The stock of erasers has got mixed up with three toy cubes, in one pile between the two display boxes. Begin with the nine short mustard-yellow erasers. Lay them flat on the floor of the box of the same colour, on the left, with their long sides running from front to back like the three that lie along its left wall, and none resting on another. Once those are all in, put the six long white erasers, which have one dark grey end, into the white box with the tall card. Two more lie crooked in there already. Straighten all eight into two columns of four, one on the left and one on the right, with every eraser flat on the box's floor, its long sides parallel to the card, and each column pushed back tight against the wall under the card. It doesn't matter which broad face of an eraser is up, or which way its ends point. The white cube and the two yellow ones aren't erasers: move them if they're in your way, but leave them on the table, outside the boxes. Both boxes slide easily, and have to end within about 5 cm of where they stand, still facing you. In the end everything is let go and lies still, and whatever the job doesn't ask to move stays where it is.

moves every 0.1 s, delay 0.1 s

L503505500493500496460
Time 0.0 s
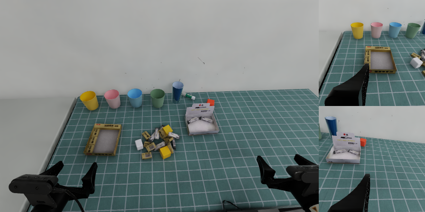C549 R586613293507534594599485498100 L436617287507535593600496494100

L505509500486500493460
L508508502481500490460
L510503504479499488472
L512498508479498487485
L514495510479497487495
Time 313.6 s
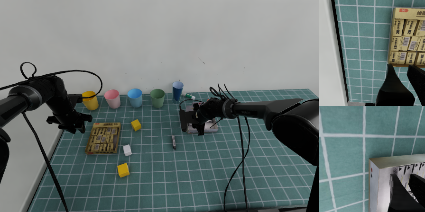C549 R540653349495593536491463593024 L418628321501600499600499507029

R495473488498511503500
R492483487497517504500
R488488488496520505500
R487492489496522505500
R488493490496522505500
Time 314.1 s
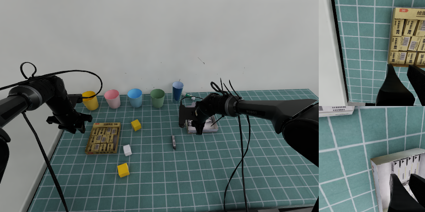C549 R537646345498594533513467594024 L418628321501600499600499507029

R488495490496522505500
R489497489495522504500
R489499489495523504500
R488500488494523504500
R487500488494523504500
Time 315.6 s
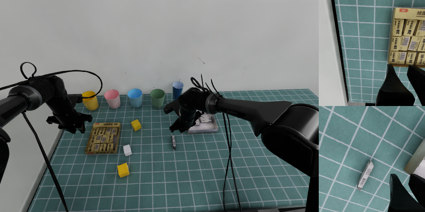C549 R522645334503599513589491545024 L418628321501600499600499507029

R487499487494522504500
R487499487494522504500
R487499487494523504500
R487499487495518503500
R488499487497512502500
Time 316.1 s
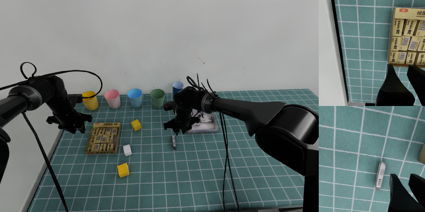C549 R517644330501600506599498516024 L418628321501600499600499507029

R489500488498507501500
R491500490498505501500
R492499491498505501500
R492499491498505501500
R492499490498504501500
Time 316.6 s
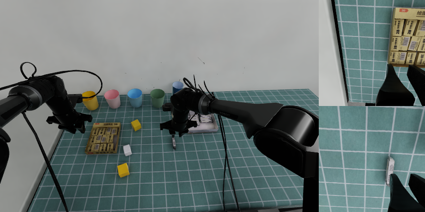C549 R514644327500600504600500509024 L418628321501600499600499507029

R493499492498503500500
R496499494
R498499496
R499500497
R499500497
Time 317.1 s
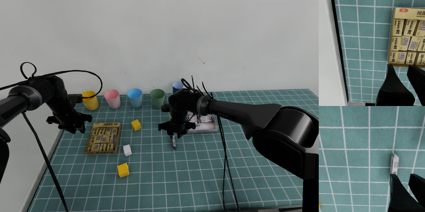C549 R513644326499600503600500506024 L418628321501600499600499507029

R499500497
R499500498
hold
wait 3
R500508500
R499515500
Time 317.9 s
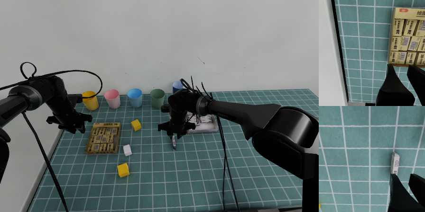C549 R512644325500600502600500506024 L418628321501600499600499507029

R499519500
R500519500
R500517500
R500514500
R500512500
